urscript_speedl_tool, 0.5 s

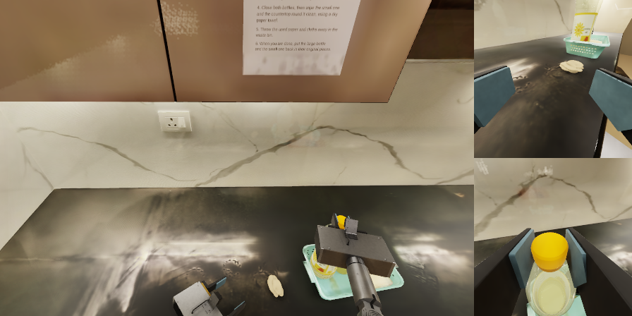R 292 525 393, 22 26 94, 97 -1 -23, 31. L -18 726 285, 74 26 62, 64 0 -77, 82. Base. Camera 794, 0 61 79, 100 0 0

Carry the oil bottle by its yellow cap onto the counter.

speedl(in_tool([0.052, 0.000, -0.013, 0.00, -0.01, 0.00]), a=5) # right
rq_move(255) # right
speedl(in_tool([0.000, 0.000, 0.000, 0.00, 0.00, 0.00]), a=5) # left
rq_move(0) # left
set_base([0.000, 0.000, 0.000])
